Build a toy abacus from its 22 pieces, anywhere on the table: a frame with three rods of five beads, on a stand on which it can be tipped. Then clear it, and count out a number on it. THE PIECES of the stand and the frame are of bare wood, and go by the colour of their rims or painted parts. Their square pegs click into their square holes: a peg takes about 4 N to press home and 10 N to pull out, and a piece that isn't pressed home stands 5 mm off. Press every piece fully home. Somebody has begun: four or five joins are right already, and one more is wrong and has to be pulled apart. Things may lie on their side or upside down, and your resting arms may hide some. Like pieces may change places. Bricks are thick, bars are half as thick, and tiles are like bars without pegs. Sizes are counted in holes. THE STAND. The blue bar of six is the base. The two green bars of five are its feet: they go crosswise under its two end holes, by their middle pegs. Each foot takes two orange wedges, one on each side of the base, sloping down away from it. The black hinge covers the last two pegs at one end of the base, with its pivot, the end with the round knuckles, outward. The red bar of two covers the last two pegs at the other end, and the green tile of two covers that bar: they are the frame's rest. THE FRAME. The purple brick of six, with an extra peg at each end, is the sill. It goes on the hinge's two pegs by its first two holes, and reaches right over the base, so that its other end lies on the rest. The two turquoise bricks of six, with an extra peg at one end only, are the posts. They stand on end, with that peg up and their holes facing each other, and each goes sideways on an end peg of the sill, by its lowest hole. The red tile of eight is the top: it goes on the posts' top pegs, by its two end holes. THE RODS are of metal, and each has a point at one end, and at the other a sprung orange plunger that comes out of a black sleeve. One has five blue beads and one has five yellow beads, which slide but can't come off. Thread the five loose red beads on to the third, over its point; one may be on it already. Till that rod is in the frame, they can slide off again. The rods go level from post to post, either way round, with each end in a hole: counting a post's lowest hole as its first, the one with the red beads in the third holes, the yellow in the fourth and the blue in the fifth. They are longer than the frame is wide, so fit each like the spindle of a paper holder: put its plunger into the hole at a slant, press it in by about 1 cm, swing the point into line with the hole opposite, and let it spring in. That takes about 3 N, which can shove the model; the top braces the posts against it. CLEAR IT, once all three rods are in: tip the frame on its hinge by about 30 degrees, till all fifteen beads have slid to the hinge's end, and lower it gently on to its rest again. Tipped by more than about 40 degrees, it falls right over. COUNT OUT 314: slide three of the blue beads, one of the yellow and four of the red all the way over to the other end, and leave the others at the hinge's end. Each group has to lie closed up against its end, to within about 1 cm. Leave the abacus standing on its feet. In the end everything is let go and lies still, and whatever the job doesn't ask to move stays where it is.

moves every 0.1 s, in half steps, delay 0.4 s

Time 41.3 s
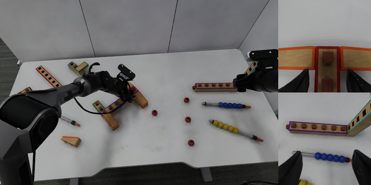C557 R588628341507579560599486507061 L486670356539586533564500423045

R522572570452414447500 L438434472494492506500
R523588557448414454500 L400450453490484510500
R522600547446414458500 L374468438486478513500
R519606531446422465500 L359486420482474515540
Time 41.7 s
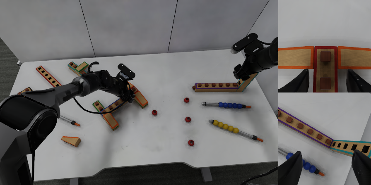C557 R592631357510587548578463550061 L486667355540586532563500423045

R516606520448426471500 L356496410480472516540
R511600504452442480500 L362506399480470516534
R509594492457452487500 L366510392480470516515
R504578477464472494500 L376518386480470514506
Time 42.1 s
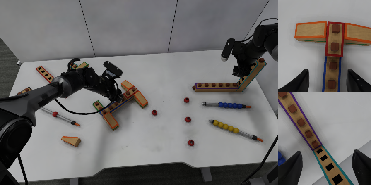C557 R597645367513595530537468587061 L471659348533589531570499429052

R500566468472486496500 L382522383480470514500
R499540474483494497500 L400528388481472513500
R497524480488496498500 L413530394483476513500
R496514486492498498500 L431534411485480510500
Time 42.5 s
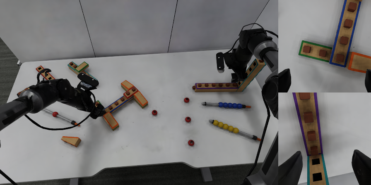C557 R599660370516598512505487599061 L449659332521594526581498441093

R497512489492498498500 L445536423488482509500
R497512489492498498500 L465540453494490506500
R497512489492498498500 L481542478498494503500
R498508492 L489526496
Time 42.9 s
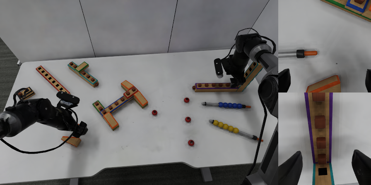C557 R599665367516598506502494600061 L434664314511598519589499454093

R498504495 L494514499
R499502497 L495506497
L496506495
L496506495
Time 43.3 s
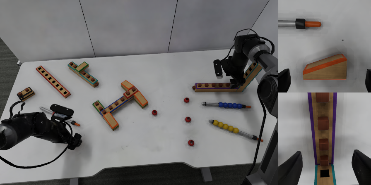C557 R599666366517598504501496600061 L429670306507598516592499460093

L496506495
L496504495
L497502496
hold
hold
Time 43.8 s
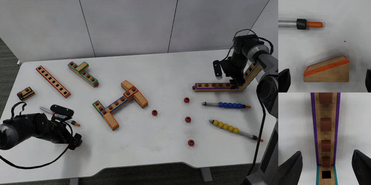C557 R599667366517598502501497600061 L429670307507598516592500461093

hold
R500518500
R501534503
R500548504
R499554506500500500500
R500548509
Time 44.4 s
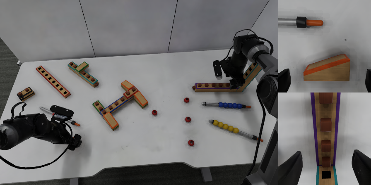C557 R599667366517598502501498600061 L428671306507598516592500461093

R499542506
R499526506
R501512507
R501504507502500501460
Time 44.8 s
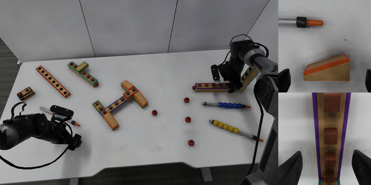C557 R599674365517598500501500600061 L428671306507598516592500461093

R501502507502500501460
R501500507504500500460
R501500507504500500470
R499500506503500502470
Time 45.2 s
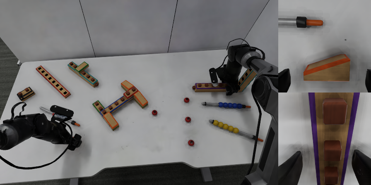C557 R599678365517598499501501600054 L428671306507598516592500461093

R500500504502500501470
R500500504
R498500503
R498500503
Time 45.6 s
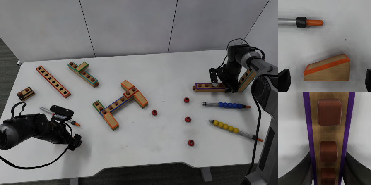C557 R599678365517598499501501600032 L428671306507598516592500461093

R498500503
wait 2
R500474504504500500490 L500514500
R498450508 L498528499
R463436504506494501490 L497536501
R427426503506488501490 L497538505
R379434487504478500490 L498534508
R348450472500474500490 L500530509
R335468451496474500490 L500518509
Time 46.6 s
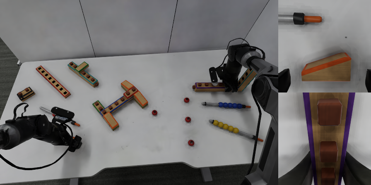C557 R598677366517599501501498600032 L428674305507599514592500460093

R336474440496474500490 L501508507
R345478424496474500490 L501502507504498500460
R351480418498474499490 L502500505503498499460
R360484407498472499490 L500500504503498499460
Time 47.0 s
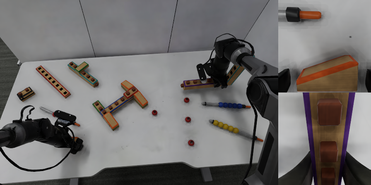C557 R579669366516598507487495599032 L428679305507599514591499459093

R363488400498472499490 L500500504502498501460
R377492389499470497490 L500500504502498501460
R386494381499470497490 L500500504502498501460
R407496381499472497490
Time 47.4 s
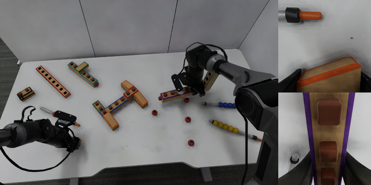C557 R552667354515599507470498595032 L428680305507599515591500459063

R422498385502474497490
R441504400502478497490
R457510414502482497490
R478522446502488497490
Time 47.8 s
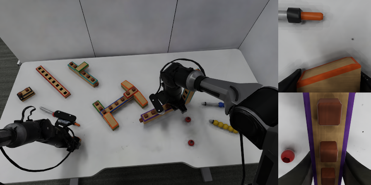C557 R530668335513599508453499588032 L428680306507599515592500461063

R493532471502494497490
R504526493
R507522499
R509516500
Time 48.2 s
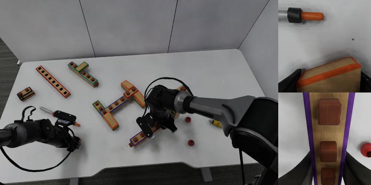C557 R519670318513599510441500581032 L428680306507599515592500461063

R509512500
R512510500
R510510499
R510508499
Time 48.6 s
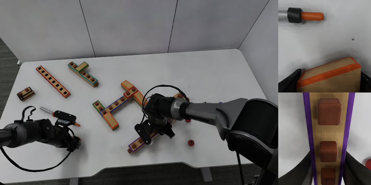C557 R517675316512599511440498580032 L428680306507599515592500461063

R509508500
R511504501
R510500499
R510500499
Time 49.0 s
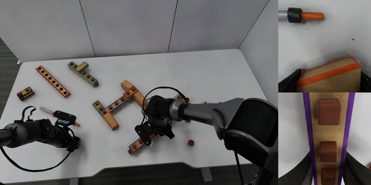C557 R517677316512599511440498580032 L428680306507599515592500461063

R510500499
R510500499
R510500499
R509500500
R507500499
R505500498
R505500498
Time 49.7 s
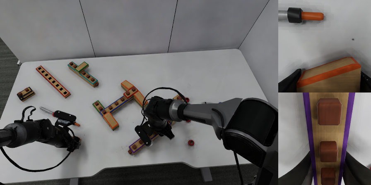C557 R518678316512599511440498580032 L428680306506599515592500461063

R505500498
hold
hold
hold
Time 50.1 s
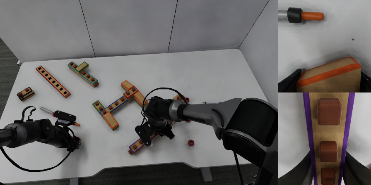C557 R518678316513598512440498580032 L428680306506599515592500461063

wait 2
R503500499498500499516 L501480503
R503500499498500499516 L501460503
R500500500500500500514 L502434524512502502490
R497500501 L504416546527504506490
L514400581552506506490
R496498503 L522390607569508504490
R496474503 L541378615580512497490
R495448504 L557368615584516490490
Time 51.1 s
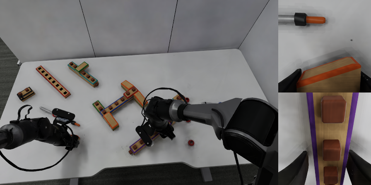C557 R519678316514598511440500580046 L428675307505598519592502461063

R490418501501510510500 L579360595582522482490
R480400498502520517500 L595356576577528477490
R464388491502538538500 L606356548571532471490
R449382485503552552500 L613358527565536466490
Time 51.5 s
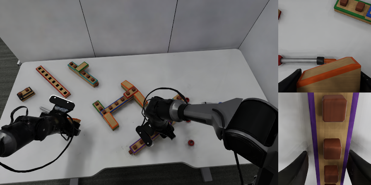C557 R519677316514598512440499580046 L431660322505587550589518459063

R437380481501564567500 L612370501555540464490
R431378480497570574500 L607382482546540466490
R426376488493572578500 L589402472537536471490
R422374495487572580500 L576414467529532473490
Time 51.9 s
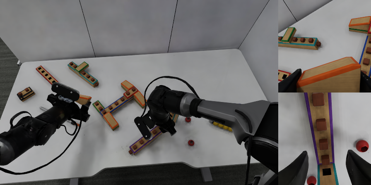C557 R516661316504599513450491586046 L446640334523558578586526455063

R421370506483572580500 L557432468523526479490
R418364516480570580500 L546442471517522482490
R417358529475566580500 L527460481511512488490
R419356537474562579500 L513474489507506492490
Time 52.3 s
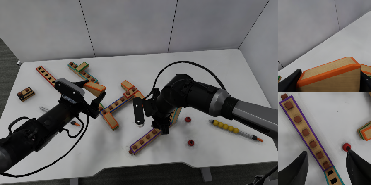C557 R507642313473595516491481598046 L463624333548532581579524444063

R425366540472554574500 L504480493505502496490
R431376541472550569500 L500482496
R432404540478538556500 L500484496
R430430539481530547500 L499486497
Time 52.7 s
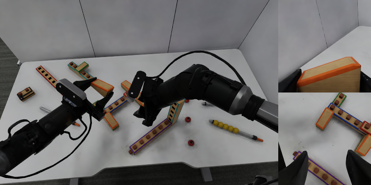C557 R495624315445581521533498594046 L470618330559522578574522437063

R437470534488518530500 L499488497
R445494524495508518500 L498492499
R461498512500504509500 L500494500
R475492507501502507500
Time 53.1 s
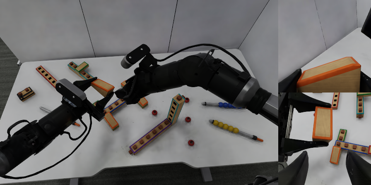C557 R484607321427563528553526581046 L470617329560521577574522437063

R484484505502502508500
R488482505503502506500
R488484505503500506500
R489484503503500506500
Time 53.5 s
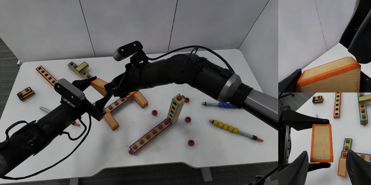C557 R478608324425559529555533576046 L470616329560520578574522437063

R492488502
R495492502
R496496500
hold
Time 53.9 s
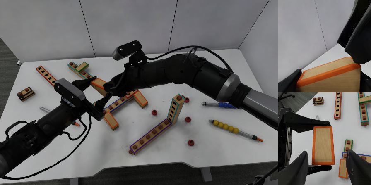C557 R477607325424558529555534576046 L470616329560520578574522437063

hold
hold
hold
R493510501
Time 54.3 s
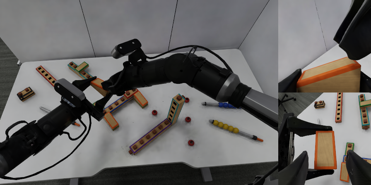C557 R476606325423556530555534576046 L470616329560520578574522437063

R485522503
R470528508
R464532512
R463530513
R464524514
R478512511
